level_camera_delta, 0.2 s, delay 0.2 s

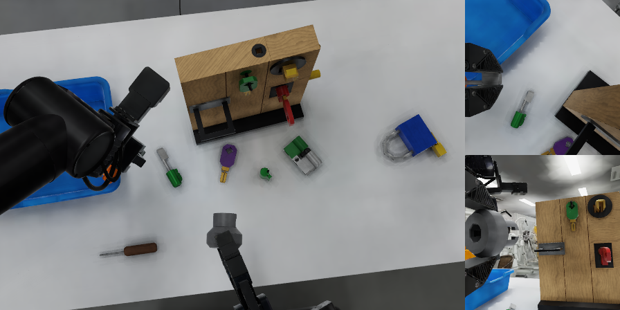R -17 977 75, -40 -5 91, -7 100 2, 60. L -189 1024 242, -2 98 19, 79 13 -59, 16. Camera 1178, 0 98 22, 100 0 0

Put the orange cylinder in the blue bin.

R500500500500500500458 L448514508506521503484
